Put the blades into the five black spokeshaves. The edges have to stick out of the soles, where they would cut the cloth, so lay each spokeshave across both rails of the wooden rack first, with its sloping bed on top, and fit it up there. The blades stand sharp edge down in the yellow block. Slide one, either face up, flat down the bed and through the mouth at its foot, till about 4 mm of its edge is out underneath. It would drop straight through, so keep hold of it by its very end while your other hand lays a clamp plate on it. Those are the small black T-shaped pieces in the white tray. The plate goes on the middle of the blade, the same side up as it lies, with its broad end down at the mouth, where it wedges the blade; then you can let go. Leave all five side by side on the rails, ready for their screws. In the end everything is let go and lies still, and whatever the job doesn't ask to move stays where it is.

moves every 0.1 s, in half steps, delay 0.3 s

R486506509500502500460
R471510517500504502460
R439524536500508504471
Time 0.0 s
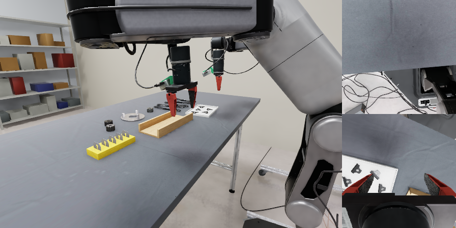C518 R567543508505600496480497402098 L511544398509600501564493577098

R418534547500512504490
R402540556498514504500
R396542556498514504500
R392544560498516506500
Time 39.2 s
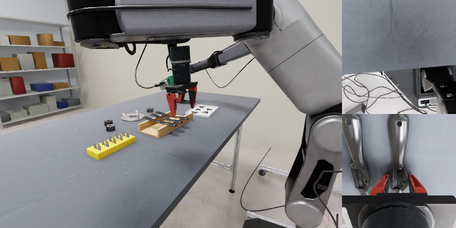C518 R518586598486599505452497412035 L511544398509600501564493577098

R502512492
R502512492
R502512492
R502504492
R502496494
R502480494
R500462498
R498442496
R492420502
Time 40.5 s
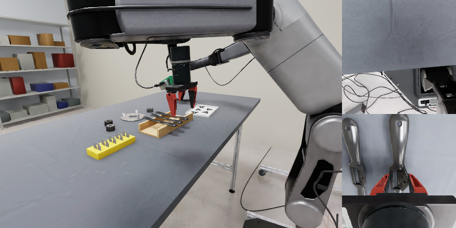C518 R518578593488599502452496412035 L511544398509600501564493577098

R488456396504500502490
R488458392504502502490
R486460388
R484462389502500504490
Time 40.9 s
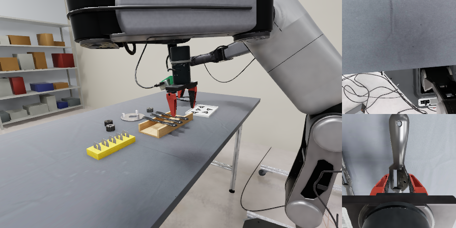C518 R517570576488599503449496414035 L511544398509600501564493577098

R482468389504500504490
R480472385504500502490
R477482377
R477488377502498504490
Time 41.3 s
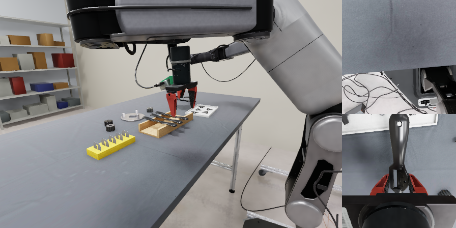C518 R516566555488599503446496416035 L511544398509600501564493577098

R479494375
R481500375502498502490
R479502377502498502490
R481502377502498502490
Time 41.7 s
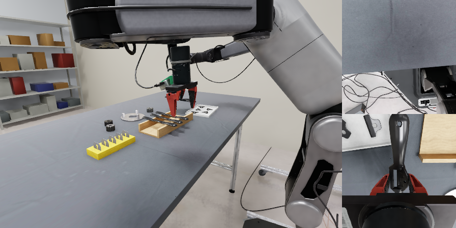C518 R513564528488599504443496418035 L511544398509600501564493577098

R484510395
R485518411502496502490
R488528442
R491532462
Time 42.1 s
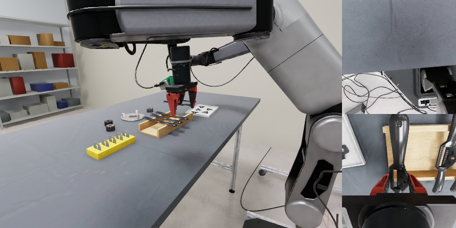C518 R511566505488599504442497419035 L511544398509600501564493577098

R492530488
R492524502
R492512508
R492506506
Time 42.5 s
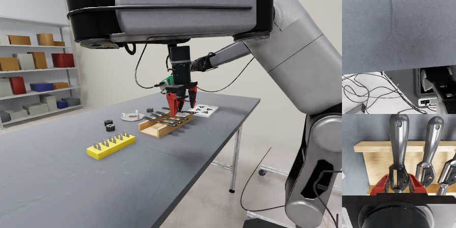C518 R510573493488599504443496418035 L511544398509600501564493577098

R490500506
R492498508
R492498508
R492498508
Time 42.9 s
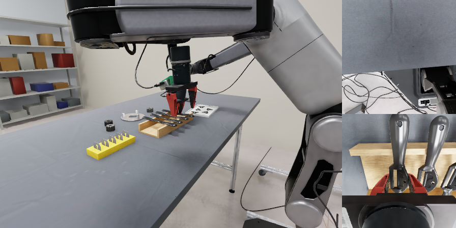C518 R510575493488599504443497418035 L511544398509600501564493577098

R492498506
R492498508
R492498508
R492498506
R492498506
R492498506
R492498506
R492498506
R494498506
R496498506
R498500504
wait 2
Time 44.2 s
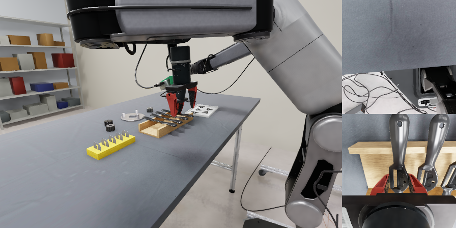C518 R509576493488599505443497418035 L511544398509600501564493577098

R500498502500502500514
R498498502500502500510
R502494500500500500506
R504490498
R506476500
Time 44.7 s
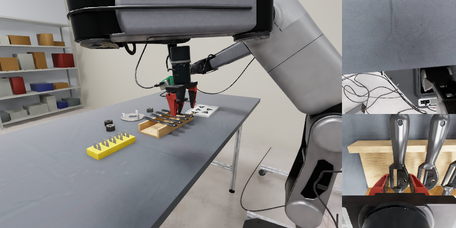C518 R509576494487599506442497418041 L511544398509600501564493577098

R510464500
R515458523500500500509
R520460545500500500509
R525474585502500500505
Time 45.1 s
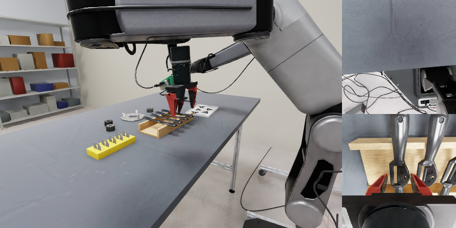C518 R508573494486599506442497418045 L511544398509600501564493577098

R528486611
R535494629500504502500
R533496637502504502500
R535498641502504502500
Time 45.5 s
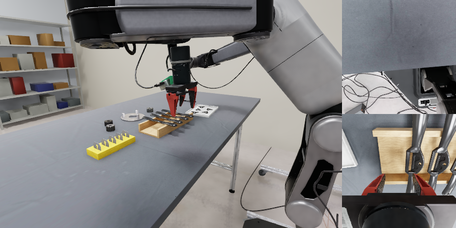C518 R510567503485599507444497417053 L511544398509600501564493577098

R533496637
R535498635500506502500
R533498635502506504500
R533502631
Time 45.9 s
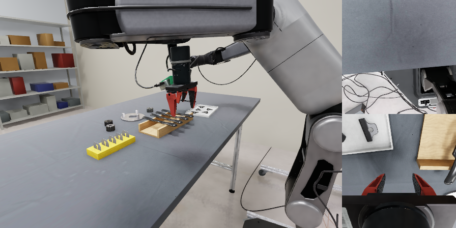C518 R515567528483598508446497416053 L511544398509600501564493577098

R531506631500504502500
R529508629
R531510627500506502500
R529512625500506504500
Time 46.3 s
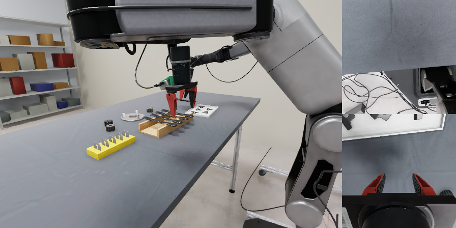C518 R521568558480598510446498416053 L511544398509600501564493577098

R529514623500504504500
R527514621
R526518617498504504500
R511526590
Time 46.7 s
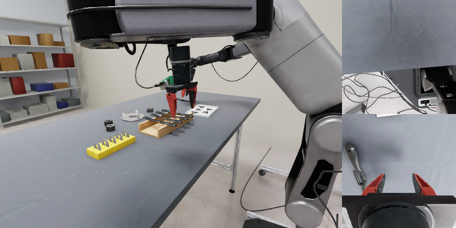C518 R525569582478597512446498416053 L511544398509600501564493577098

R502534566
R489536528
R482534503498500502500
R482524489
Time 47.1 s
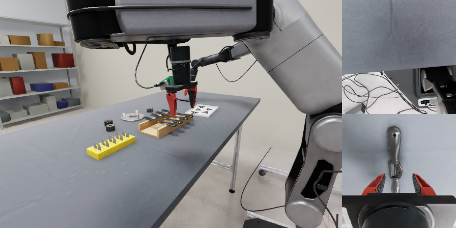C518 R532573610477596514445499416053 L511544398509600501564493577098

R490516488
R492506490
R494504490
R494504488
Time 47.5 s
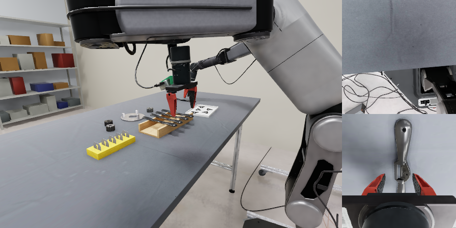C518 R530578613477596514445499416053 L511544398509600501564493577098

R494504488
R494504488
R494502488
R494502488
R494502492
R494502492
R494502490
R496502492
R498502494
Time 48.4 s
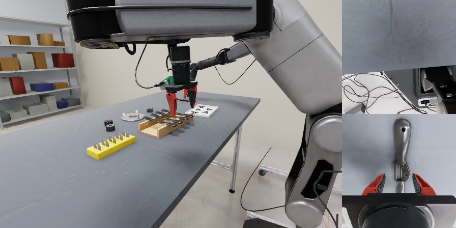C518 R530578613476596514445498416053 L511544398509600501564493577098

R498502494
R498502494
R498502494
R496502492
R496500494
R498500494
R496502494
R498502494
R496500494
R496502492
R496502492
R498500494
R498500494
R494508494
R492516492
R488530492
R484538493
R484536491
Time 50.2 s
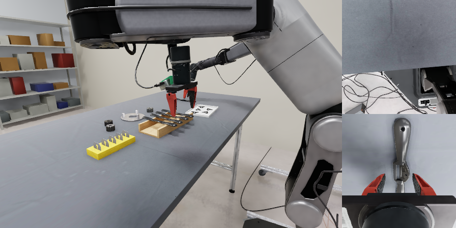C518 R530578613476596514445498416053 L511544398509600501564493577098

R484530491
R490518492
R492512492
R494510492498500500470
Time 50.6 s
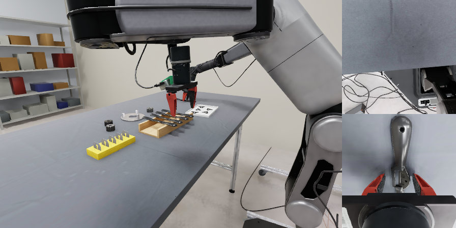C518 R528585613476596514445498416053 L511544398509600501564493577098

R496510490496500500470
R495510486496498500483
R495512486496498500489
R495512486498498500489
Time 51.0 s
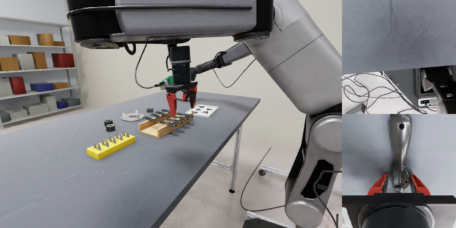C518 R527586614476596514445498417041 L511544398509600501564493577098

R495512486498500500489
R497512486
R495512486
R495512486
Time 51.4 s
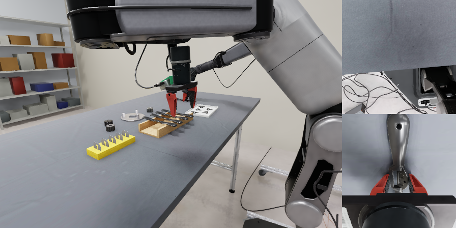C518 R527586614476596514445498417035 L511544398509600501564493577098

R497512486
R497512486
R497512486
R495512486
R495512486
R497510486
R498510488
R498510488
R498510488
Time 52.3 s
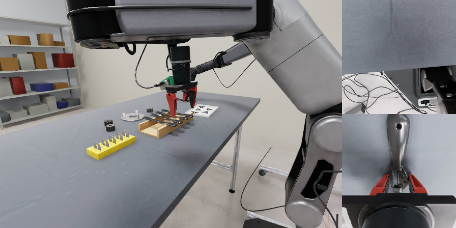C518 R527586614476596514445498417035 L511544398509600501564493577098

R497512486
R497512486
R497510486
R498510488
R498512488
R498512488
R495510486
R495504486
R498496488
R498476492
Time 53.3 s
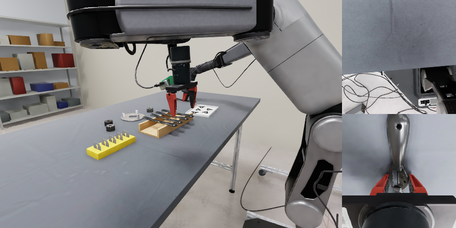C518 R527586614475596514445498417035 L511544398509600501564493577098

R498458496
R498438496
R494420500
R493422478
R494432454
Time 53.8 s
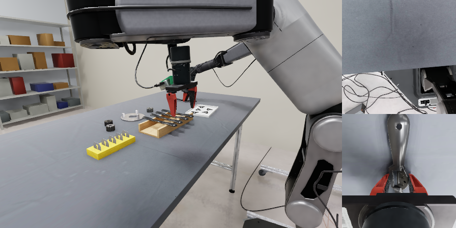C518 R528585611477597511446497416035 L511544398509600501564493577098

R491446420
R490452402500500504490
R488458388
R488460384
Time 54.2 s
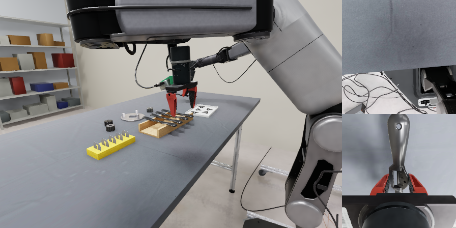C518 R526573602477597512445497417035 L511544398509600501564493577098

R486462382
R484462381500498502490
R482468381
R482474381
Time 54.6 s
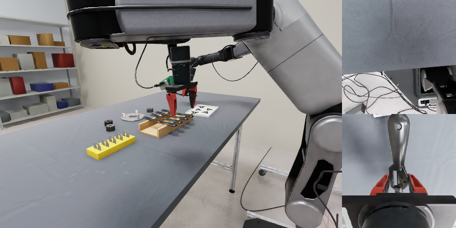C518 R524567578477597512443496418035 L511544398509600501564493577098

R477484373500496504490
R477490369500496504490
R481498369
R481500367500494502490
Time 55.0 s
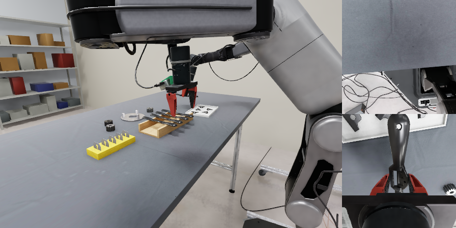C518 R522564554477597512442496419035 L511544398509600501564493577098

R479502367500494502490
R479504367500494502490
R482512385498494502490
R484518401498494502490
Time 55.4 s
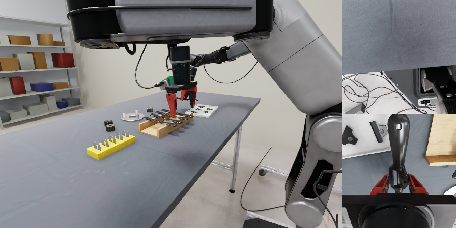C518 R520564529476596512441495420035 L511544398509600501564493577098

R490526434
R492532456
R495532480
R496528496
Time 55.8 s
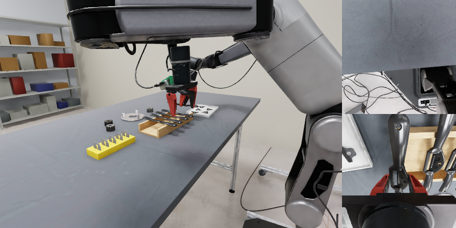C518 R517568509475596510442494419035 L511544398509600501564493577098

R494516504
R494508504
R494502504
R496498504
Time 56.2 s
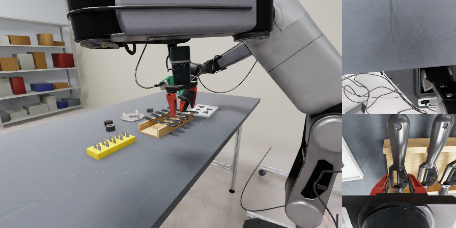C518 R517575504475596510442493418035 L511544398509600501564493577098

R496498504
R496498502
R496498502
R496498502
R496498504
R496498502
R496498504
R496498504
R496498502
R496498502
R496498504
R496498504
R496498502
R496498502
R496498504
R496498504
R496498502
R496498502
R496498502
R496498504
R496498504
R496498502
R498498502
R498498502502500502514 L490504504500500500460
R496498502502500502510 L480508511500500500460
R498494500500500500506 L461516521500496502460
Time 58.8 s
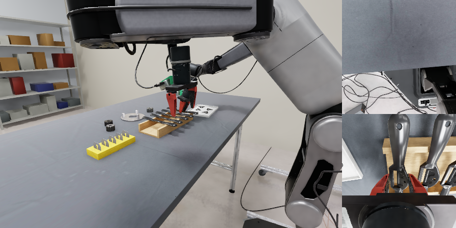C518 R516575505475596510443494418035 L511544398509600501564493577098

R502492500 L443522528502496502460
R506478500 L427528537502496502467
R510464500 L417532539500492502484
R516460507500478496488 L414534543500492502500
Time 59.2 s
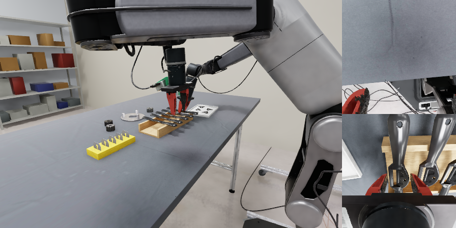C518 R516575505474596511443494418045 L505546401509600501564493576044

R525464517500460492488 L414536545
R531478537499438486493 L416536547502496500500
R536490547499418482500 L418534547502494502500
R536498559503416480500 L418534547
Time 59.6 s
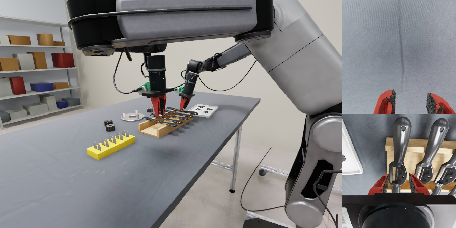C518 R518571503475596508449494414039 L490551408507600502562494578020

R536500561505414480500 L418536549500498502500
R534500553507412482500 L418536549502496502500
R534500553511412484500 L420536551
R536502553515412485500 L432538543500496502500
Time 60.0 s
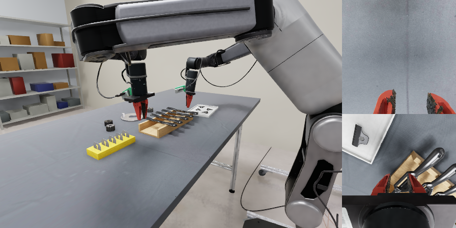C518 R525569512488599496515498401033 L470558418505600503559494580020

R536506551517414485500 L445540540
R532518543514432489500 L467540529
R525528531510448494500 L481538521502500500500
R521532521506472494500 L496532512
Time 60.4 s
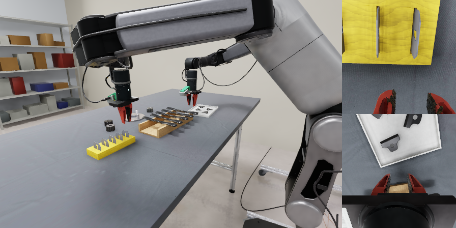C518 R532570522501600501576500434033 L454565426504600504557494582020

R514530511504492496500 L502526504
R506520506 L502516502
R506512504 L502510502
R502504504 L500506502
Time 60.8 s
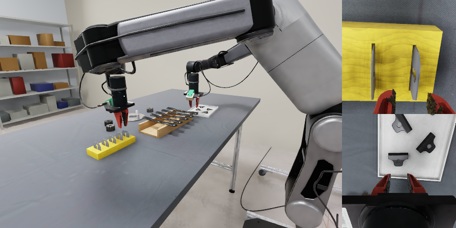C518 R535575527503600508592500462033 L450571429504600505557494582020

L500504502
L500504502
L500504502
hold
